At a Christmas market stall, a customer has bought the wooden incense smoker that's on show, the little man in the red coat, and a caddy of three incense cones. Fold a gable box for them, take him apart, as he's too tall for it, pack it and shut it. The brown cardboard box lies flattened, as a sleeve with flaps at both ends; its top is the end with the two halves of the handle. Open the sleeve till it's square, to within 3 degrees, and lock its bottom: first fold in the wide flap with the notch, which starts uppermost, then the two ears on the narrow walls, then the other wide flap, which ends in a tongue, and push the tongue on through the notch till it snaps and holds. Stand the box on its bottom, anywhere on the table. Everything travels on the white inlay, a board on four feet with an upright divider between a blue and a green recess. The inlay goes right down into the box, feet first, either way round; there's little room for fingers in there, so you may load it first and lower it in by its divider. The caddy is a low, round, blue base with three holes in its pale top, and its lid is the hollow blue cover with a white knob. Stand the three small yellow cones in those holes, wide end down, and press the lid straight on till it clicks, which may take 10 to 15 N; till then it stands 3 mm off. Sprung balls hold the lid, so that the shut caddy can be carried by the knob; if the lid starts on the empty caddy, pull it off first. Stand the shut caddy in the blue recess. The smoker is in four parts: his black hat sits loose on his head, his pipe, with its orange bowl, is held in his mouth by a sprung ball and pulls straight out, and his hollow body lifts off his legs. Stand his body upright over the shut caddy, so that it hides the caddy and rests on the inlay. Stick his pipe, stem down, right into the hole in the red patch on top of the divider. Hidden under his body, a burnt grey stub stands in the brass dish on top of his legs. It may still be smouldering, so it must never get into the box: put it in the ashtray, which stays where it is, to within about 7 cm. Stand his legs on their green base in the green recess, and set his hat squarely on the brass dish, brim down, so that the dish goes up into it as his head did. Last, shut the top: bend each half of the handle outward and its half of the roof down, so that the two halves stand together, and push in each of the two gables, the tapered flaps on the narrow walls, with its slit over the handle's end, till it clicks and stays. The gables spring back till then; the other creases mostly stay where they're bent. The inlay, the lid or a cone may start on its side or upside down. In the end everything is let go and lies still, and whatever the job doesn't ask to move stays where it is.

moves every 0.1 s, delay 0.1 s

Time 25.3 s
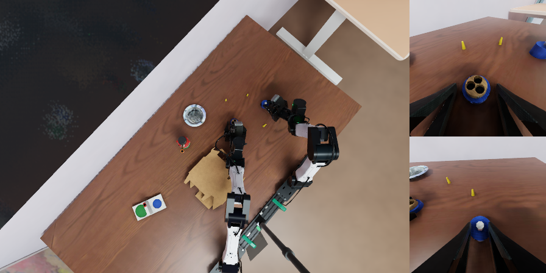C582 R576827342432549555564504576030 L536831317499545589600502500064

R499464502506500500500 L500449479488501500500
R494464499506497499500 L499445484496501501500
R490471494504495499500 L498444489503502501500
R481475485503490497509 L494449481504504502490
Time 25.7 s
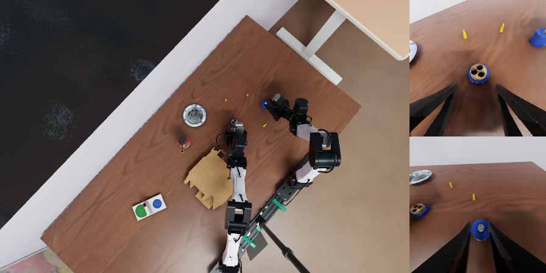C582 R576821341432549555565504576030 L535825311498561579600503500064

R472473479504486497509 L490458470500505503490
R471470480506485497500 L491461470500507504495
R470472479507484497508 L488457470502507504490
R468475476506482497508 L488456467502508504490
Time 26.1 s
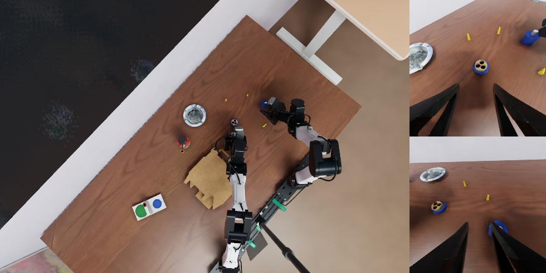C582 R569818333429554545557506582041 L533818302498563577600506497052

R465474474506481497500 L488458462501509505495
R473474484507485499500 L493464473502508504500
R473473487508485500508 L494468471503508504491
R470473484507484500508 L494473465501509504491
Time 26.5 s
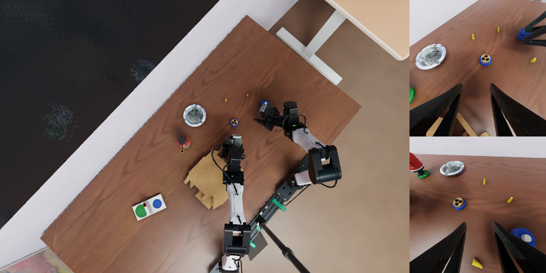C582 R561817323426559532544507590049 L529810292499565576599510493043

R464473478506482499500 L492473457501509504495
R471472487508485501500 L494471470503508503500
R472473487508486501507 L496472469503508503491
R470475483506485500507 L498479463501508503491
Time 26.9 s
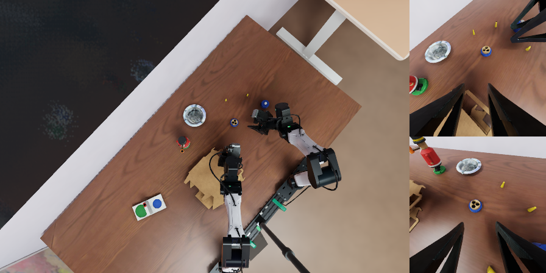C582 R552815315424562519531508595056 L526807282501566575598513488034

R464475476505482500500 L496482454500509503495
R472475487507486501500 L497481467502508503500
R472477487507487502508 L498482467503508503491
R470478483506486501508 L499487462502508503491
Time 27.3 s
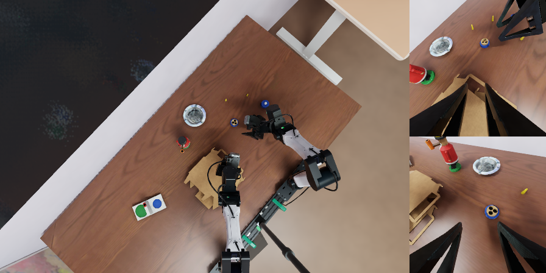C582 R544814307424565506517510598063 L525804270502568573597515483026

R464479476505483500500 L498490454500509503495
R473479486506487501500 L499487467502508502500
R473481487506488501508 L501489467502508502491
R470485482504487500508 L502495461502508502491
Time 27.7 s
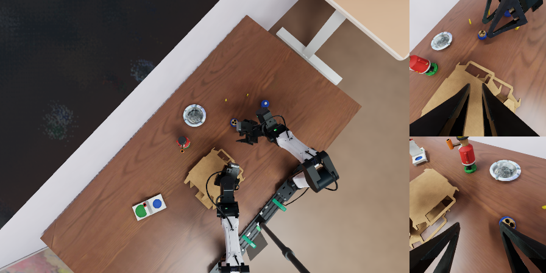C582 R536812298425566495503511599070 L523803259504569572596517478017

R465487476503484499500 L501498453501509503500
R473489483502488500500 L502495466502508502500
R473491484502488500508 L503497467502508502500
R470491480502486499508 L504502463501509502500
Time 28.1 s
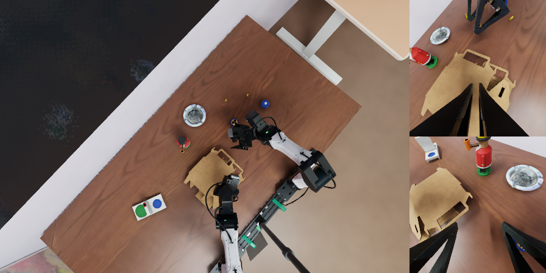C582 R528811290429568484490513599078 L523804247505570571595519474010

R465491475501484499500 L504506455500509502500
R473490482502487501500 L504502467502508502500
R473490483502488501508 L505505468502508502491
R470491479501486500508 L506509464501508502491
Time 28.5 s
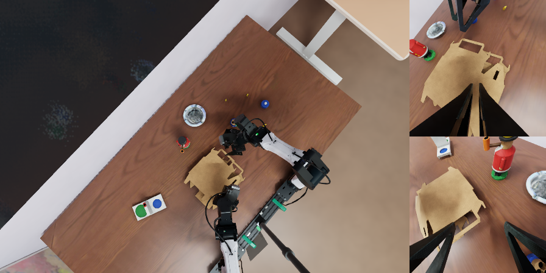C582 R520812282435571473477516596086 L523807236507572569593521469005

R464491473501484500500 L506513458501509502500
R472491481501487502500 L506508469502508501500
R472491481501487502500 L507511470501508501500
R470492478500486501500 L508515467501509501500
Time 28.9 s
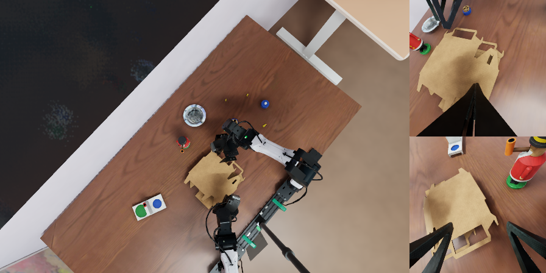C582 R512812274442572463465519592091 L523810225509572568591522465000

R464492472500483501500 L509520460500509501500
R472491478500486502500 L508514470501508501500
R472491479500486503500 L508510478502507500500
R469491475498485502500 L507509482502507500500
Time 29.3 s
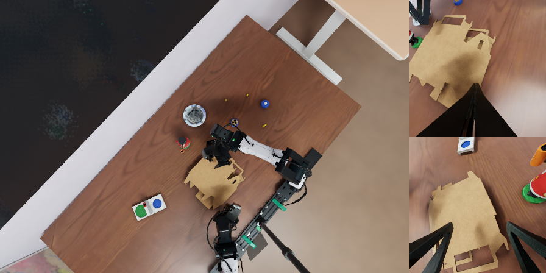C582 R504813267451574454454523586091 L524816215511574567589523460000

R465492472498484502500 L507512480501507500500
R473492476498487503500 L507509485501506500500
R476491480498488504500 L506504491502505500500
R477490481498488504500 L505502495502504499500
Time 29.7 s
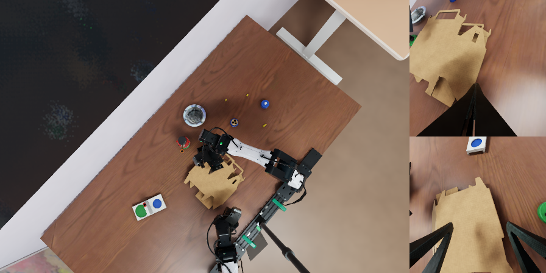C582 R497814259460575447445527579091 L525818211512574566588524458000

R476491482498489504500 L505502495502504499500
R479492480498489504500 L505502495501504499500
R482491483497490504500 L505502495501503499500
R485490488498492505500 L504501497501503499500
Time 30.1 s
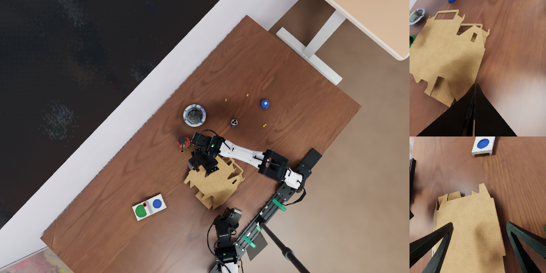C582 R492815255467575443439529574091 L525819211513574567587524457000

R486491490498493505500 L503501498
R488491489498494504500
R487491488497494504500
R488492487497493504500
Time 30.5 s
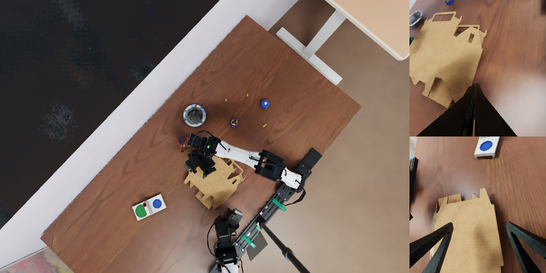C582 R489815253469575441436529571091 L526819210515573567586524455000

R487492488497493504500
R489492490498494504500
R491491492498496505500
R494490493498497505500
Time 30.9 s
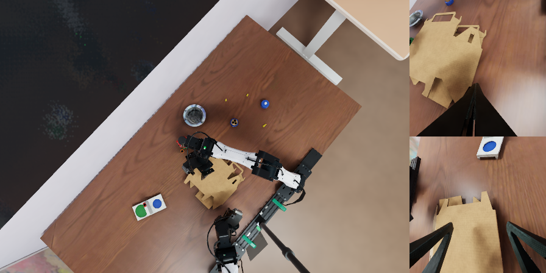C582 R487816252472574440434530569091 L526819210515573567586524455000

R495490494498497504500
R495490494498497504500
R495490494498497504500
R495491495498497504500
R497494496499498503500
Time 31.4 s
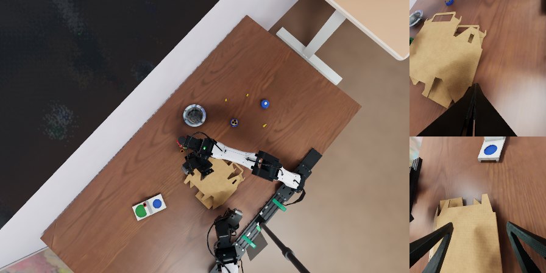C582 R486814251471573439432529567091 L526819210515573567586524455000

R498497498
hold
hold
hold
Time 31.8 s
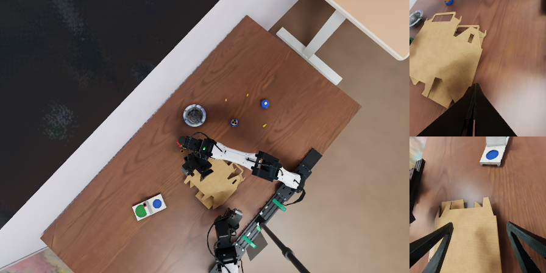C582 R486813250470572438431529566091 L526819210515573567586524455000

hold
R501507500 L498509502
R502513500 L496518504
R504520499 L495526504
R508526497499500497500 L496530501
R512529494499500496500 L498527500
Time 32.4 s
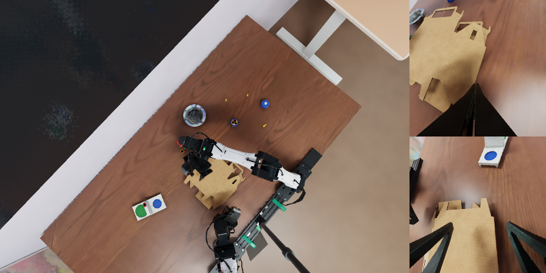C582 R485815250468572438430526566091 L524824212513572568587525457000

R515530490499500496500 L499523500
R517523488499500496500 L499517499
R517512489499500496500 L498513498497502499500
R513502490498500497500 L496505502499500501500
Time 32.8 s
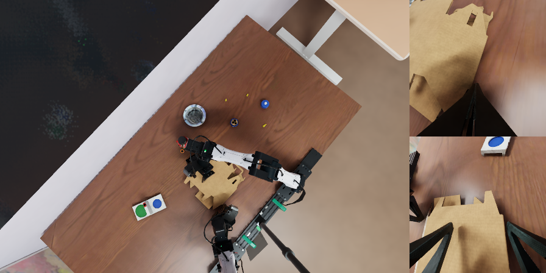C582 R488823247471572437430529565091 L523831212513573567587524457000

R510496491 L494499506501500503500
R507494492498501499500 L494499504
R507492492498500499500 L495499504
R507486493 L496499504
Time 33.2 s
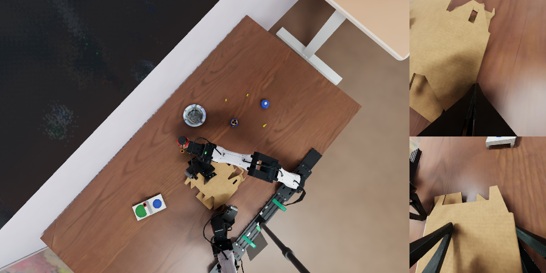C582 R490825245473572436430531564091 L523832213513573567587524456000

R509481492 L496500503500499501500
R510477490 L497500503
R512475489499501501500 L498500502
R514477488 L498501502499500501500
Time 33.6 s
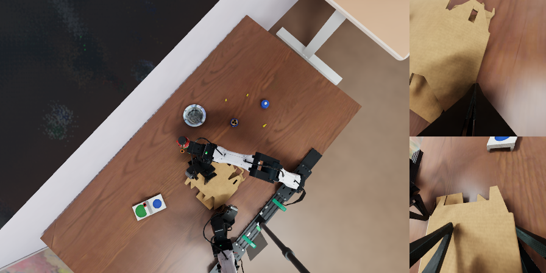C582 R491823245473572436430530564091 L523832213513573567587524456000

R515480487 L499501501
R516483486499501499500
R516484486 L500502501499500500500
R516485485
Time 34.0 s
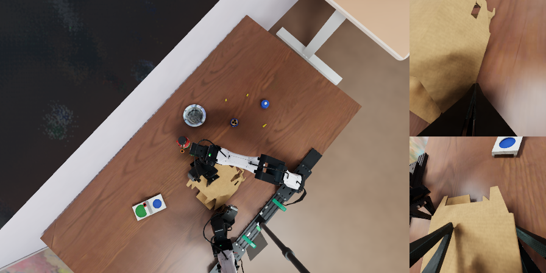C582 R494818243472572436430530564091 L523832213513573567587524456000

R516486486 L500502500
R516487487
R515489488
R513490490 L501502500
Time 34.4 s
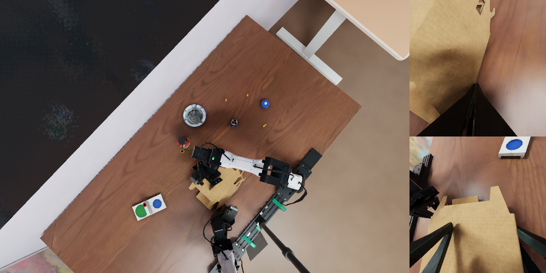C582 R497815239473572436429530564091 L523832213513573567587524456000

R513492491 L501502500
R513492491 L501502500
R513492491 L500502500499501500500
R512493492501502500500 L500502499
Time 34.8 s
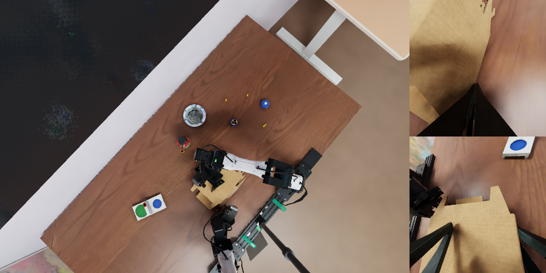C582 R499814237473571436429530564091 L523832213514573567587524456000

R510494493 L501502499
R509495495 L501502499
R508497496 L501502499
R508497497 L501502499
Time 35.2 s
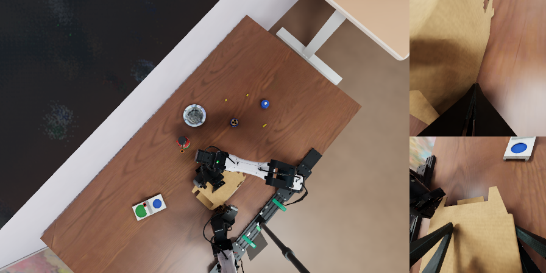C582 R500813236471571436429529564091 L523832213514573567587524456000

R508497497
R506497498 L501502499
R504498499 L501502499
R503501499 L501502499
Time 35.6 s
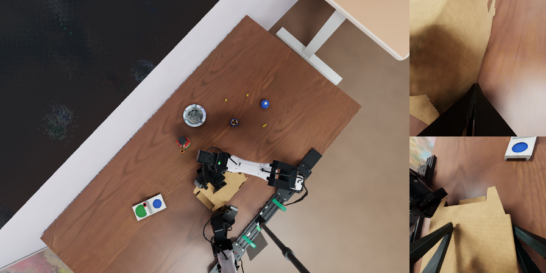C582 R501812235471572437430529565091 L523832213514573567587524456000

R502502499 L500502499
L501502499
L500502499
L500502499
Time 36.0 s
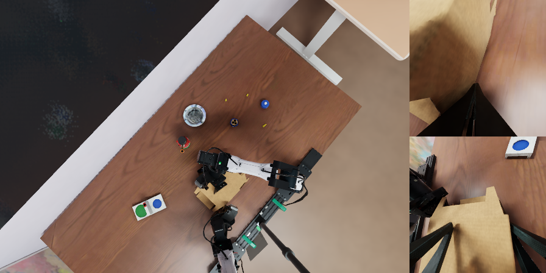C582 R502813235472572437431530566091 L523832213514573567586524456000

L501502499
R498500502 L500502499
R496501504 L500502499
R496497505 L502498498
R496492506 L504494497500500500500
R498481512 L501491495
R497470517 L496489495
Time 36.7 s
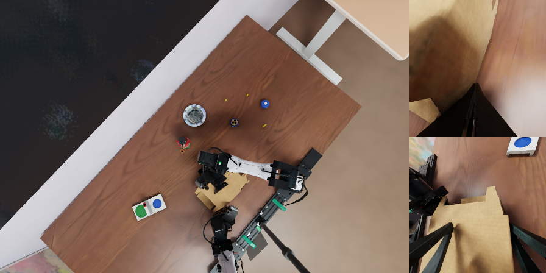C582 R503813235474573436432533565091 L523832211514574565587523455000

R507463530494508499500 L490482490503499501500
R516458543488517495500 L486476485504500501500
R526460550481526492488 L484456495507505498500
R531465549477530491488 L485440506510509496500
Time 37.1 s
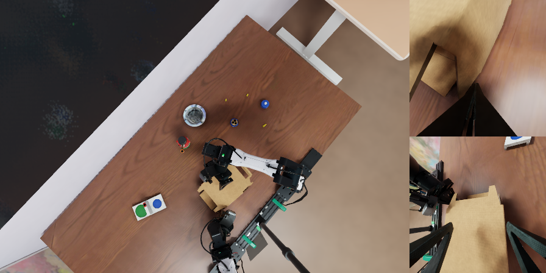C582 R510805243475570433443545569088 L520829204513578561589518458000

R539475541473532489487 L484426519514513495500
R543483535470532487493 L485423523517516494500
R542491529468533488490 L483439522516517493500
R540495527468534491493 L481453521516518491500
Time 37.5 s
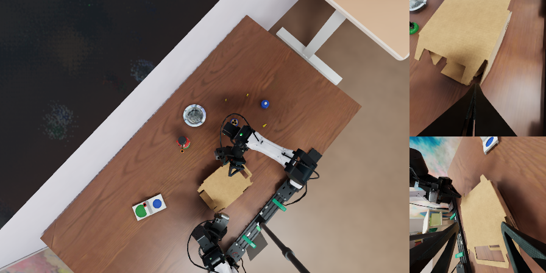C582 R525798256460556427478571567071 L513812205523575562589510455000

R537503522468534493492 L480469519515518491500
R534509520469534494495 L478475519517518492500
R526517516474529497500 L477482518518517493500
R520522515478525499500 L476486518518516494500
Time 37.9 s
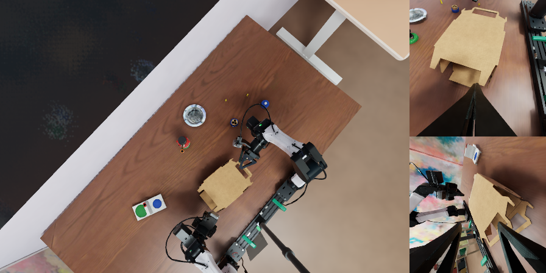C582 R540802261439538430510591541062 L505807208542567561583498445000

R513522512483519500500 L476489518518515494500
R510523511485515500500 L476491517518514495500
R506519509488511500500 L482491514517509499500
R504514508491508500500 L488489512515505503500
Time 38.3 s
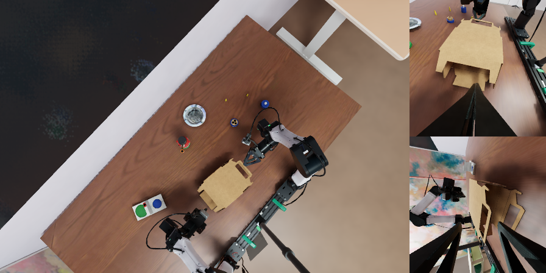C582 R545809263427528438518596523062 L499808211559556558574490434000

R502507507495506501500 L494487509511503504500
R501505508497504501500 L494488508508501502500
R500504508498503501500 L495489507507500501500
R499504508499503501500 L496490506506500501500
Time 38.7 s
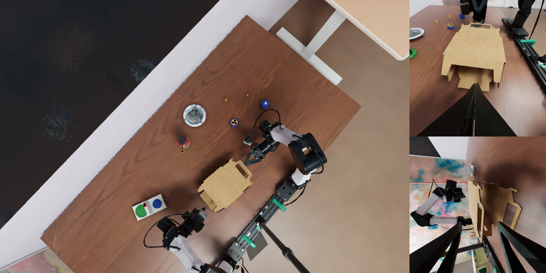C582 R546811263425526439518597518062 L498807212560554559572497430000

R499503508499503501500 L497492505504499500500
R500503507499503501500 L497495503
R500503506 L498497501
R500502504 L499498500
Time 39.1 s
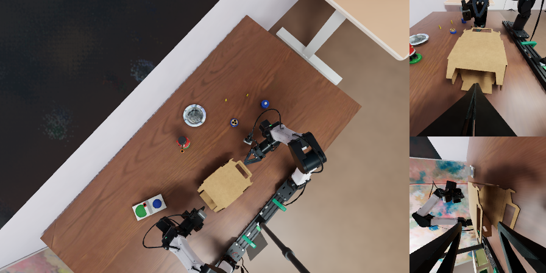C582 R546811264424525440519597517062 L497806213560551562572500431000

R499501503
R499500502
hold
hold
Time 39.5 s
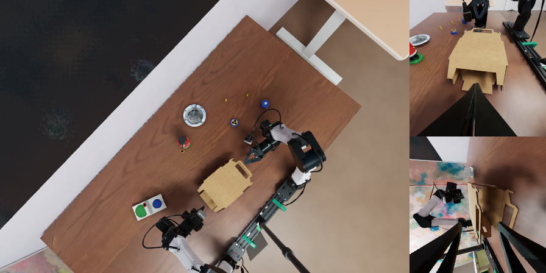C582 R546812265423524441518597516062 L497805213560551562572500431000

hold
R499501493500501499500
R499502484500503499500
R500501472497505497500
R500497466493505495500
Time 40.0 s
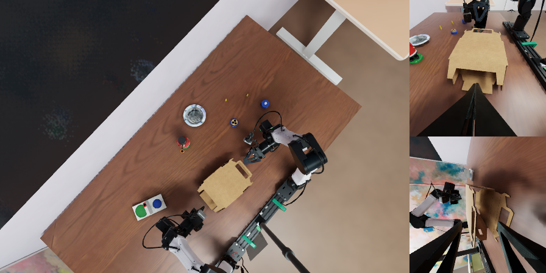C582 R545814264421526445515596524062 L497805213560551562572500431000

R501496465488506492500
R502499465485507490500
R499499470485506490500
R495500475484505489500
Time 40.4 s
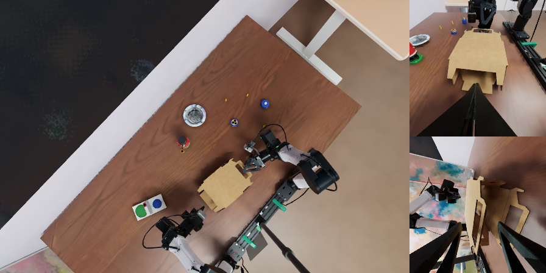C582 R544814255418526449512595528062 L497805213560551562572500431000

R492503480485504488500
R492505483487504488500
R496506488489504489500
R497506490492504491494
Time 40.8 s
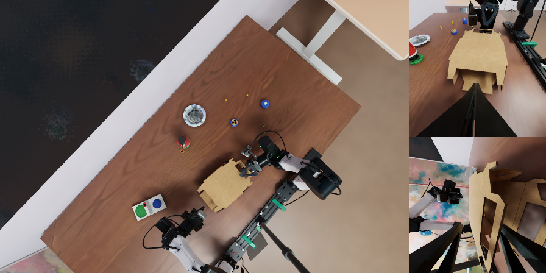C582 R540813250418524448515597521062 L497805213559551562572500431000

R496506491495503493494
R495506490496502493500
R498508492496503493500
R500506495496503494475
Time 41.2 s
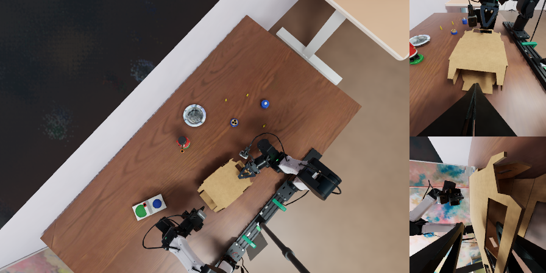C582 R538812248418524447517597518056 L497805213559551562572500431000

R502503496497503494475
R502500497498502495470
R501496497500501497481
R500496499501501499479
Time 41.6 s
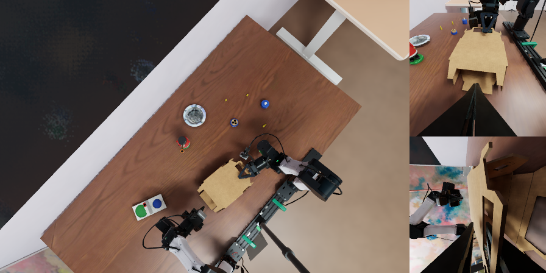C582 R539813247419526447522597514017 L497805213559551562572500431000

R498497500502501500487
R498499500
hold
hold
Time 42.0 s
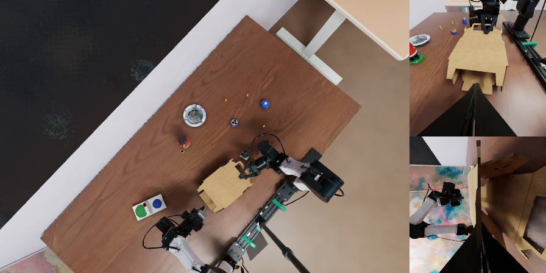C582 R539812247419526447522597514004 L497805213559551562572500431000

hold
hold
hold
hold
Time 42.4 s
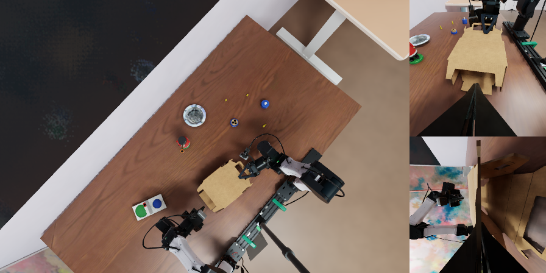C582 R538812247419527448522596514004 L497805213559551562572500431000

hold
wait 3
R501499500
R501498500
R495499503500498499498
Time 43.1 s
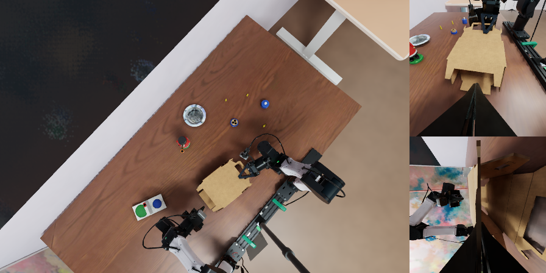C582 R538812247418527449522596515004 L497805213559551562572500431000

R490499507500495500498
R483498511501493501498
R482498511502491502498
R483498510502490503498
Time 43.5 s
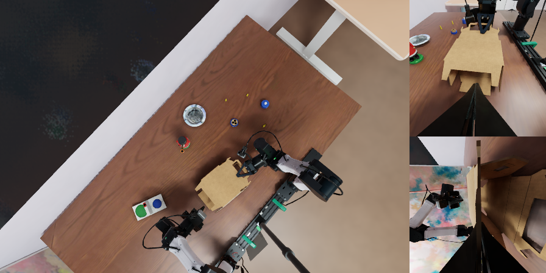C582 R535812249421529446525596514004 L497805213559551562572500431000

R483499510502490504498
R482499510502489505498
R482499509502489505498
R488499506503492506498
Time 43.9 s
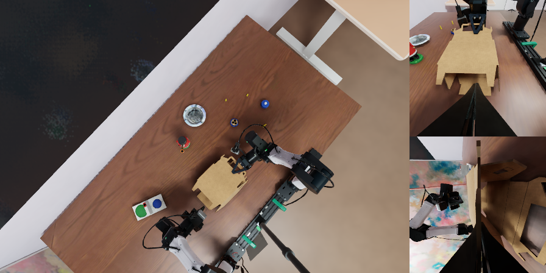C582 R530812253427530439526595515004 L497805213559551562572500431000

R493500502503495506498
R498502500501497504498
R499505501500498501498
R500512502501500497498
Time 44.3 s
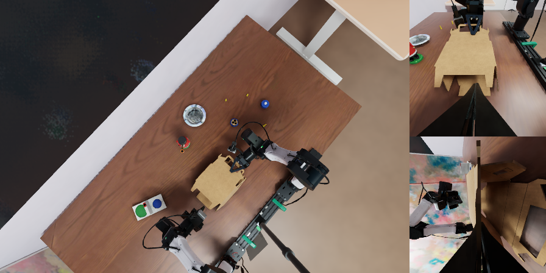C582 R528812254428530437523595519004 L497805213559551562572500431000

R502518503502501494498
R503523504503503491498
R504527505503504489498
R505528504502504488498
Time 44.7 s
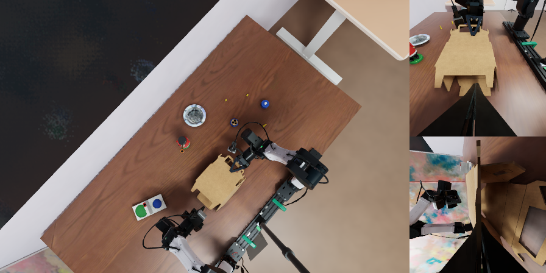C582 R528813254428530437521595521004 L497805213559551562572500431000

R506529504502504487498
R506529503502504487498
R507528503502504487498
R508528502502504487498
R509528502503504487498
R509528501503504487498
R510528501503504488498
R510528500503504488498
R511528499502504487498
R512528499502504487498
R512528499502504487498
R509519498501503491498
R507511497499501495498
R505502495497499498498
R503494494496498502498
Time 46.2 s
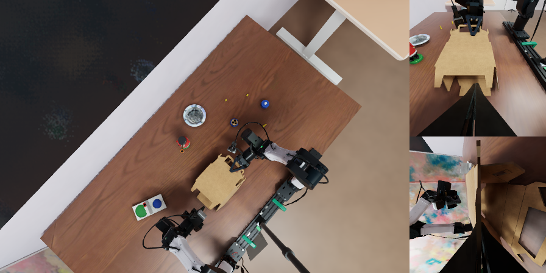C582 R528813254428530437522595521004 L497805213559551562572500431000

R502495495497498502498
R503495495496498501498
R503495495496499502498
R502495496497499502498
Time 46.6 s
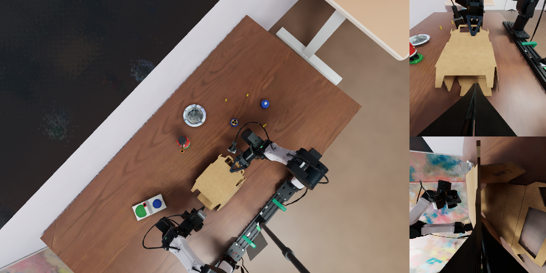C582 R529813254428530437522595521004 L497805213559551562572500431000

R502496496497499501498
R502496496497498501498
R502496496497498501498
R501496498
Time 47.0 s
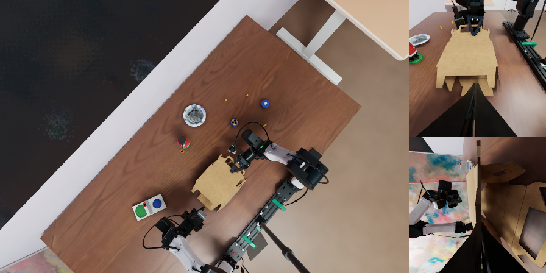C582 R529813253429529436522596519004 L497805213559551562572500431000

R500497500
hold
R499499501
R498499502
